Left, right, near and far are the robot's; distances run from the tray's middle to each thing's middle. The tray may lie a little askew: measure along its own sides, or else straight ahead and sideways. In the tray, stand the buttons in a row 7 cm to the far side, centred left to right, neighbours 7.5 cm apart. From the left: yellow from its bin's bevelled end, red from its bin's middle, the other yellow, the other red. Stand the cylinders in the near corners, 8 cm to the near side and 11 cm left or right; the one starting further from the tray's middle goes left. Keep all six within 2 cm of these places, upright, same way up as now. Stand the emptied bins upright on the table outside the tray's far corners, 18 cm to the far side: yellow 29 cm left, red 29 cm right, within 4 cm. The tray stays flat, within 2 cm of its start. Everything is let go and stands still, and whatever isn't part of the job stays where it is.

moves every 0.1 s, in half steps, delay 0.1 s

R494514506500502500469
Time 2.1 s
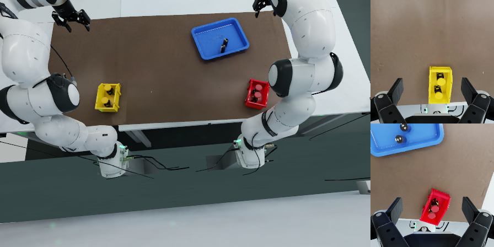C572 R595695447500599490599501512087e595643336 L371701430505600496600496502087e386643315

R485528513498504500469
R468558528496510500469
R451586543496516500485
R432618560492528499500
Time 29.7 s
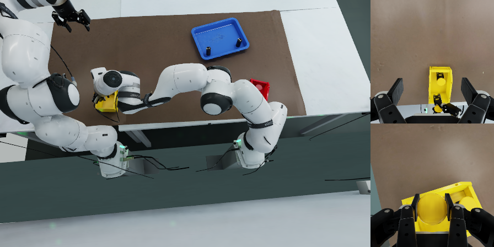C572 R378746372444580519532500595041e531681343 L371701430505600496600496502087e386643315

R628474569497504492490
R661496585497508492490 L503510490502504500475
R680506590497510492490 L507522482506508500475
R693510589497514492490 L515546461514524501475
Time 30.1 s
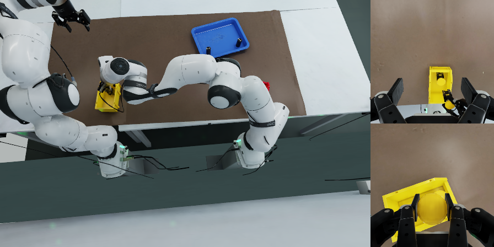C572 R390741385445581522537500593040e539673347 L371701430505600496600496502079e386643314

R699512585496516494490 L522566439524538500490
R697512581496518494490 L530582414534556496500
R697512581496522494490 L537588396543568493500
R695512583498524494490 L541588391549576485500
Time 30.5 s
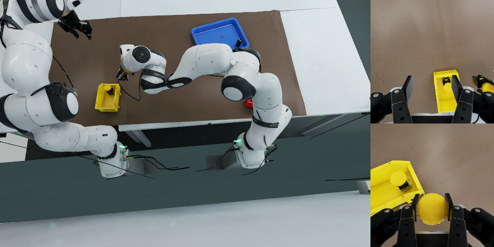C572 R413743403448581527547501588040e552662349 L372710427504600505598497482062e387642305

R691512585498524496490 L543584391551580479500
R689512585498526496490 L543582397550580471500
R687512585498526496490 L544578405548580467500
R685512584498524496490 L546574413545580463500
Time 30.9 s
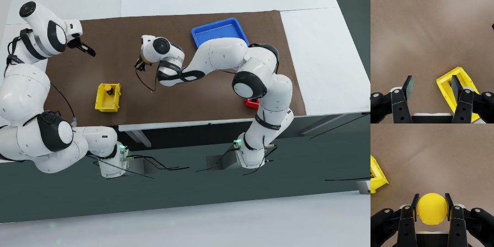C572 R436745421453582534558500581040e562655348 L376722414519596522582497443062e384645283

R681510584498524498490 L549572419543580459500
R679510584498522498490 L553572421539580454500
R677510584498520498490 L555572423535580452500
R671512580498518496490 L557580424529576450500
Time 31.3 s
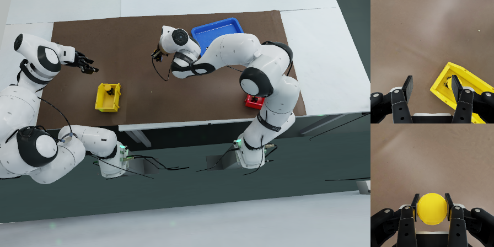C572 R460747439458582540569501572040e570652348 L379735402546585525551497414062e373649272

R665510577498516496490 L557584424523572451500
R646510564498510496490 L548582439515554461500
R627508551498508498490 L539582456510538471500
R596504528 L528568478505522484500
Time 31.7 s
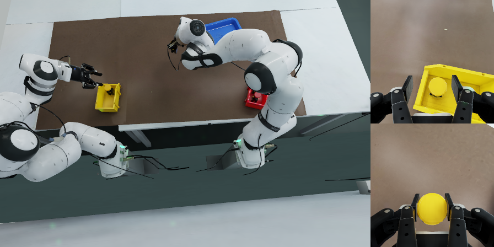C572 R482749455462582543576500565040e575651349 L385749390570570513519499402062e361652275

R571502511 L519558491503512490500
R545500489 L512536501500504496500
R528500478 L508520507
R518500471 L507508509
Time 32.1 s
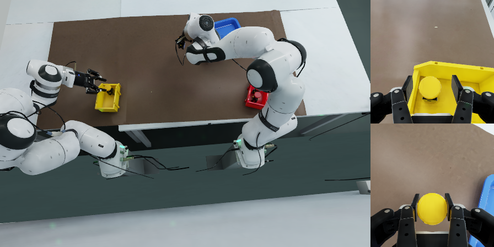C572 R491750461463582544577500564040e578651351 L387757387574567508511499401062e359650281

R516500471 L507502509
R516500471 L507500511
R518500473 L506502506
R518500475 L506504504
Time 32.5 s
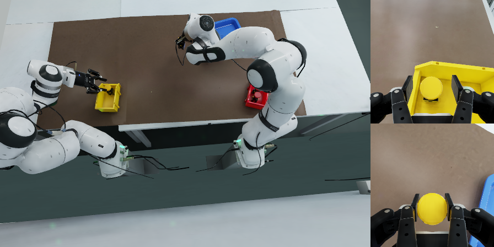C572 R491750461463582543577501564040e578650350 L387757388574567509512500401062e359650282

R515498481 L504504500
R511498489
R504498496
hold
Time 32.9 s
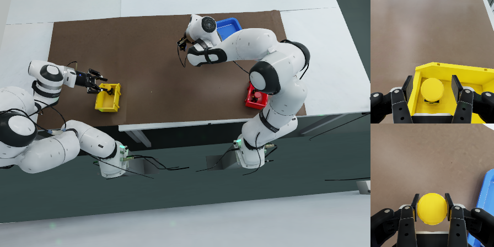C572 R494749458463583543576500565040e579649348 L388757388574566509512500401062e359650283

R496502504
R496502506
R496502506
R496502506
R496502506
R496502506
R496502506
R496502506
R509504515 L502514502
R520504525 L502528506
R551508547500502500490 L502546506
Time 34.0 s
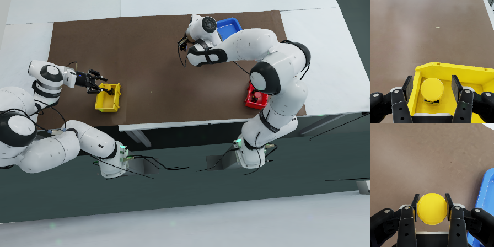C572 R495749458463583543576500565040e580649347 L388758389574566509512500401062e359650283

R576510565 L502558504
R604512589500506500490 L500556502
R621514602500508500490 L498548500
R631514611500510500490 L496530500
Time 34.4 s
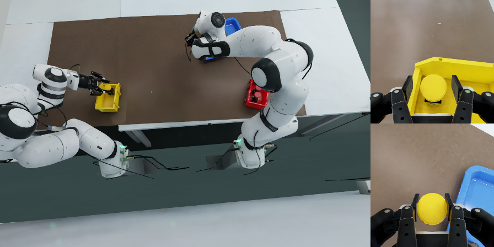C572 R507750467465583544578500563040e582650350 L389765389575565510513501401062e358649288

R631516613500510500490 L496516502
R629516613498510502490 L496506502
R627516613496508502490 L496502504
R625518613496508502490 L496500504500500500460
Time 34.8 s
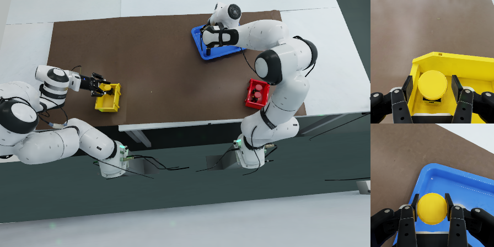C572 R530752484468582547582499558040e588653357 L389767389575566509512500401062e359648291

R625520615496506502490 L496500504500502500460
R609530603496506502490 L498500504500502500460
R598538595 L498500504500502500460
R565552571 L498500504498500500460
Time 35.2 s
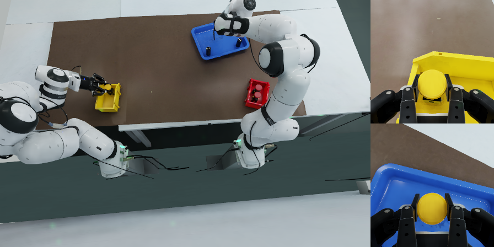C572 R551755500470582549584499554040e594658366 L388767389575566509512500401040e359648292

R541564551 L498500502498500500460
R512560529 L498486494498500500460
R497552516 L499472484
R491528509 L501436480
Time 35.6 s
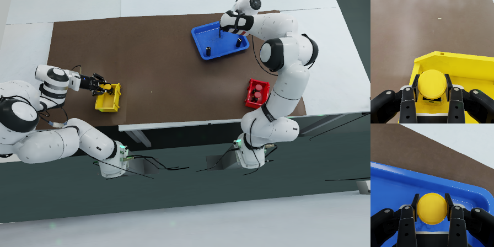C572 R560764507470583547585500553040e598664373 L388767389575566509512500401040e359648292

R489510507 L499404478
R490500505 L497376480
R490496503 L495362484
R490496503 L505372490
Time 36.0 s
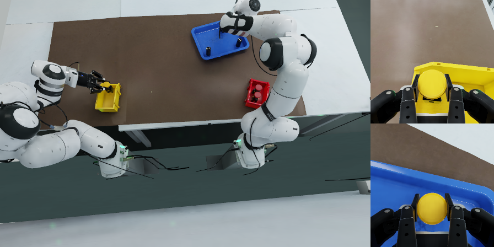C572 R560767508470583547585501553040e599666375 L389758389575566507511498401040e361648286

R492498501 L514390497504496502490
R492500501502500500526 L545422517502494504490
R494500502502500500526 L572446537500490504490
R496502500500500500526 L602468563500486504490
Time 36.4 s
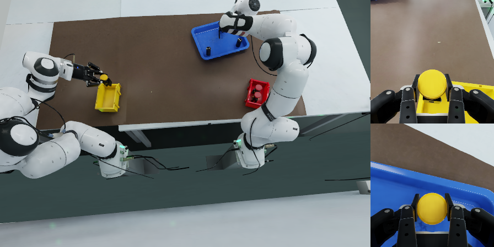C572 R559766508469583547584501554043e598666375 L393743392576565509512500401040e361651278

R498504500500500500521 L629482587500480502490
R502488498500500500508 L640498596498476502490
R502474498 L642512600496474504490
R505450492 L636520601494470504490
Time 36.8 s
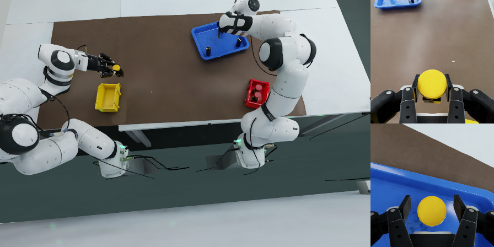C572 R558766509469582548584500554066e598666375 L409739403575564515518502402040e360650283

R507428484 L631518605494468504490
R518424445492502497486 L629514613496466504490
R530428406488502495486 L629508617496466506490
R548448355481504491486 L630508621496464506490
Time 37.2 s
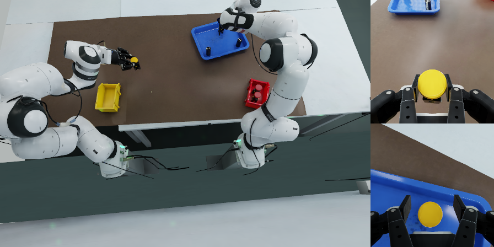C572 R558758509469581549584499554059e598663372 L433743420572564527534501406040e368645301

R563468314475504486500 L630508623496464504490
R572484286469506482500 L630508627496462504490
R577492273465506480500 L630510629498462504490
R580494269461510477500 L631508633498462504490
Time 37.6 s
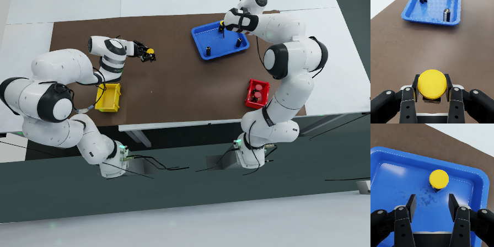C572 R564753491474587541585500553052e596652357 L454744435566565537549500413040e386644316

R581494271460512475500 L631508633498462502490
R583494275460514475500 L631506635498462500490
R587494279460516473500 L631504637500462500490
R591494282458516471500 L631502639500464498490
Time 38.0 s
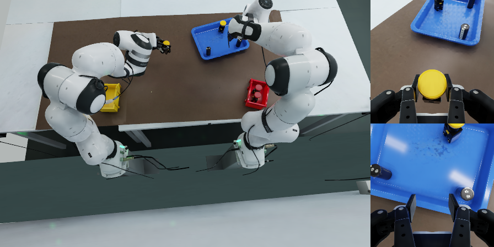C572 R572752462482595524585503552052e592644338 L476747451559567546562500421040e409649328

R595496284458516467500 L631500641500466498490
R596494286458516467500 L625500639502470498490
R596494288460516467500 L619498636502472500490
R598494288462516469500 L602494623504476500490
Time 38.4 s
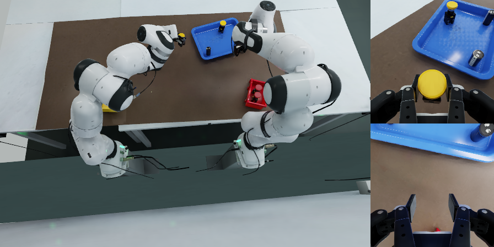C572 R580752434492600504587505549052e588642320 L497749467552567552571499430040e428662337

R598492290464516470500 L585490612504480500490
R598492290466516472500 L560484592506484500490
R596492290470514472500 L539480575504488498490
R594500300476512474500 L517478553502492498490
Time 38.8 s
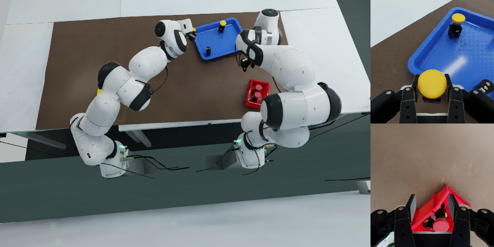C572 R590751407501599485589506545052e585643305 L512752479548567557576500435040e440676343

R589506307482512477500 L497474540500492498490
R577524337487508479500 L486472529500494498490
R565536364491506483500 L480472525500494500490
R551544403495504486500 L478474523500494500490
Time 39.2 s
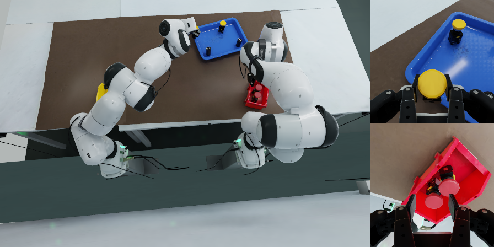C572 R598753385507596475591504540052e581647290 L516752482548566558577501436040e443681345

R541546433497502490500 L477476520498494500490
R533534458499500490500 L479480519498494498490
R530520472501500490500 L485486511
R528510478501500490500 L492492503
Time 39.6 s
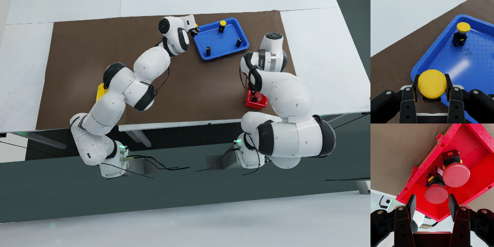C572 R600758377508596473592504539052e580649285 L514750484546566559578501437040e443681345

R525504482501500492500 L498496498
R525502482501500492500 L502496494
R525502480501500492500 L505496492
R521502481501500492500 L502498494
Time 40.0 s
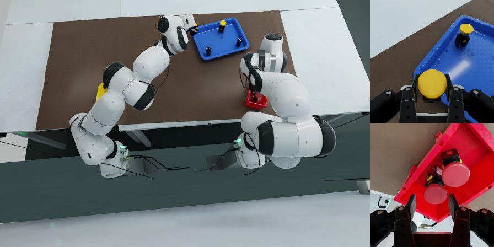C572 R601759377509596473592503540052e580649284 L513749485546566559579500438040e442681346

R515500485500500494500 L500498496
R509498493 L496500498
R502498496 L496502498
L496504498
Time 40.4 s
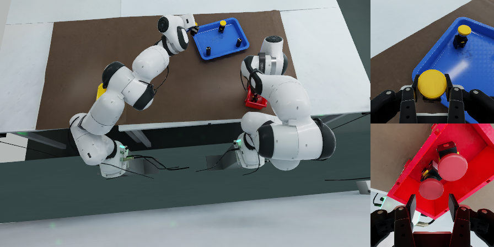C572 R604760375511596473591501541052e580650283 L514748485547566559579500438040e442680346

L496504498
L496504498
L496502498
hold
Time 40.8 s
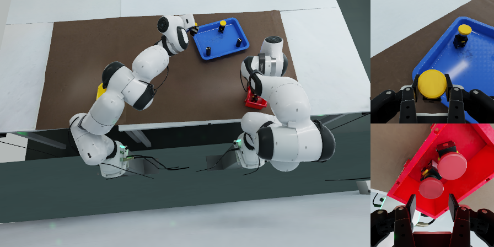C572 R604759374512596473592500540052e580650282 L513749485547566559579499438040e442680346

hold
hold
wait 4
R500516502 L513502509
R500530502 L525504518
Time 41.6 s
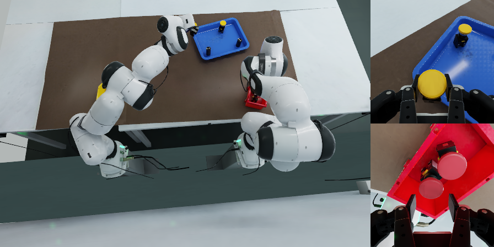C572 R604759374512596473592500540052e580650282 L513749485547566559579500438040e442680346

R500546504 L551510540
R500556506 L574518561
R500552506 L581544574
R500544506 L577572577
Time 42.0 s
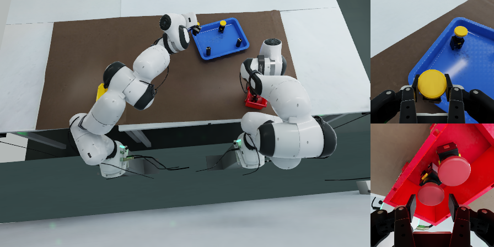C572 R604764374511596473592501540052e581649285 L518748486547567557578499437040e443684348

R498530506 L560594564
R500518506 L545604547
R500510506 L534586532
R500506506 L527562522
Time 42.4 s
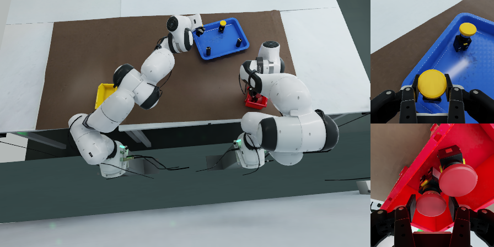C572 R604768374511595472592501540052e582647288 L524760493546568557578500437040e446698354

R500504506502500498460 L523530518504498494490
R500504506502500498460 L519512515502498494490
R500504504502500498460 L515506515502496494490
R500504502502500500460 L515506513
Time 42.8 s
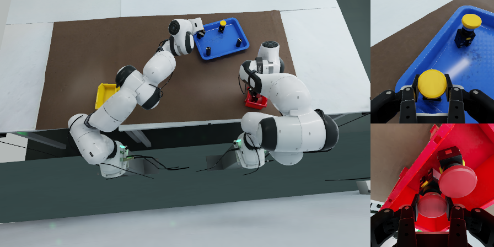C572 R604768375511595472592501540041e582647289 L525765494546568557578501437040e446703356

R502490496502500500460 L515508513
R503476490502500500460 L515510511
R503442486 L513508511502498496526
R503406482 L511504511504500498526
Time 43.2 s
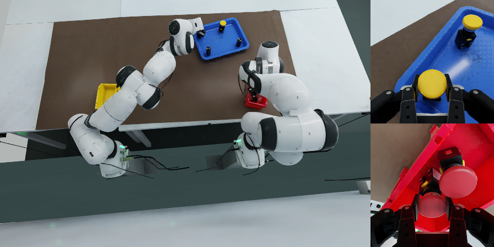C572 R603768375512595472592500540041e581647288 L525766494546568558578500438040e446704356

R501374486502498500490 L509496509504500498526
R500354494504494502490 L508492505502500498521
R495364520504484502490 L504476500500500500509
R489382541502476504490 L500464498
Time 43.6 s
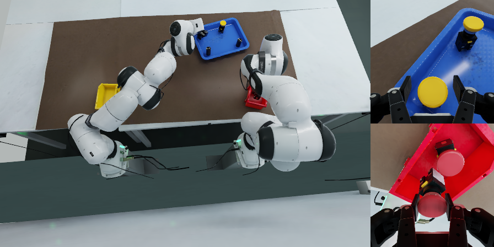C572 R604755375513595473592498539041e580650281 L527767496547566559578500438066e446707357

R483416581498462504490 L492446493
R477442611494452506490 L487436485
R472468642490438505490 L461438459494508506473
R469488668488428503490 L434442433489514507473
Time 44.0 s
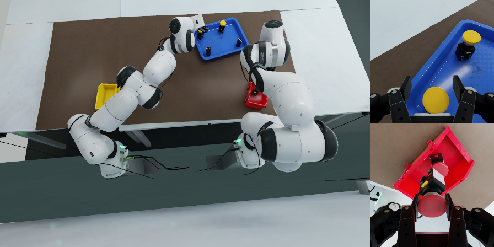C572 R602742386518596480584495554041e582649283 L527759498547563561579500439066e445705357

R466502684488418503490 L392464399485524513474
R465506688486412503490 L369482365479532515489
R465504688488408503490 L353496336475540516500
R467500688490404501490 L350506316471544516500
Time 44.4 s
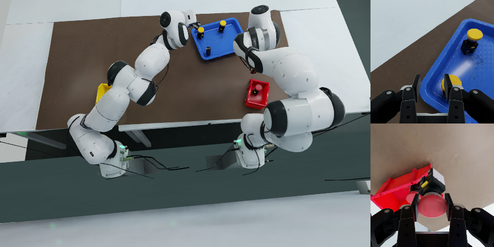C572 R597742408525596486560496580041e587643302 L516752496547565559576504435040e442691355

R470496686492404501490 L351508304469546518500
R470492684492402499490 L355508300471548520500
R472492685492404499490 L355508300470544524500
R476492687494406500490 L355508302472540528500
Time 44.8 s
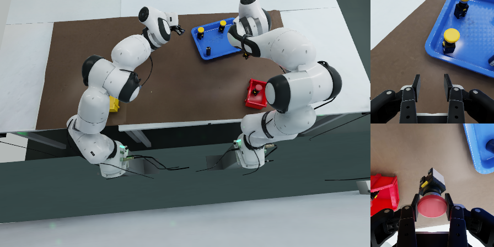C572 R590744439529596500509498600041e590642326 L490751479548577542562503422040e427667346

R478494687494412498490 L353508306472534530500
R479496689494418498490 L355510306472528530500
R482496685494428498490 L359510306470516532500
R484496681496436498490 L365510307468508532500
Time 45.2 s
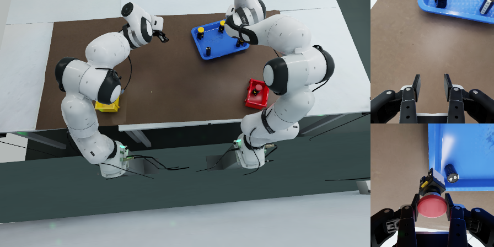C572 R585745461527596511469498595041e591645341 L469750464540587529553505415040e415655338

R489494662496450498490 L369510307466496532500
R492494644496462498490 L369510307466488532500
R497492612498474496490 L368510309464478532500
R502488584496482496490 L370510311464472530500
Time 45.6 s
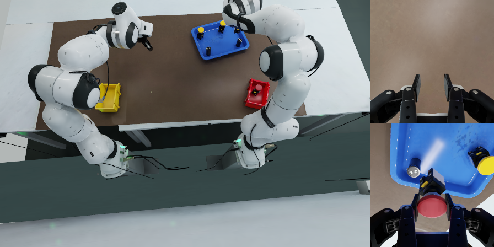C572 R580747487523596518443498582041e593654360 L443750445517597517558504419040e399646326

R509486551496490496490 L368510317462462528500
R514480525494494496490 L365510323460456527500
R519478511494496494490 L365510325458450525500
R522476501494496494490 L365508327458446523500
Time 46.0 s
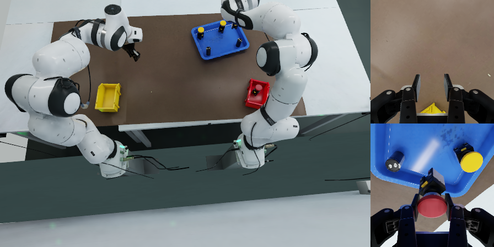C572 R578748495521596520440497580041e593659367 L421750426498600501577502436040e387643318

R522478499494496494490 L367508331459444519500
R522480499494496494490 L367508333459442517500
R520482501496498496490 L369508333459444511500
R514488501 L371508333461446507500
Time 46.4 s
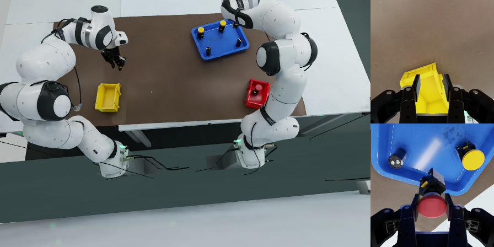C572 R580746495523596518439499579041e593659367 L399750409491597478594501466040e380643312

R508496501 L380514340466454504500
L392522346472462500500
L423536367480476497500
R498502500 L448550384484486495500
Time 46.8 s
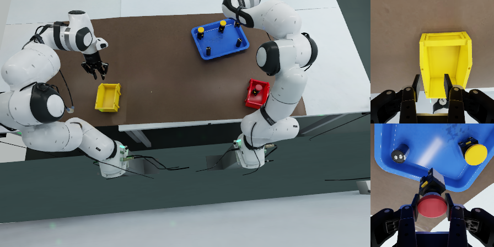C572 R582745495524596518438500579041e593659367 L377750393496592462600502496040e376643308

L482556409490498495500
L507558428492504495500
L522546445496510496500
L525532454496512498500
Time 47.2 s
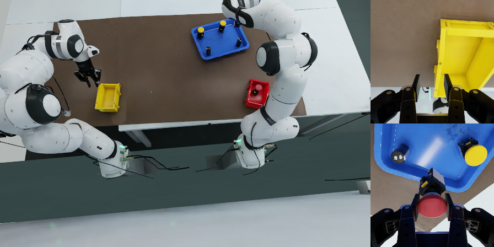C572 R581745495524596518438501579041e593659367 L369756385501591458600501504040e374643305

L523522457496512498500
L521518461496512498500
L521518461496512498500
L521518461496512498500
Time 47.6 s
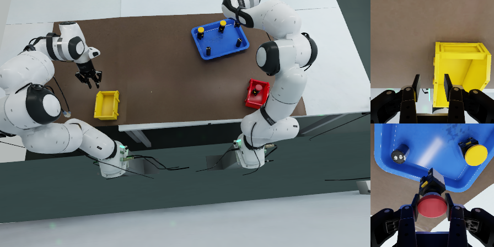C572 R581745495524596518438501579041e593659367 L369757385500591458600501504040e374643305

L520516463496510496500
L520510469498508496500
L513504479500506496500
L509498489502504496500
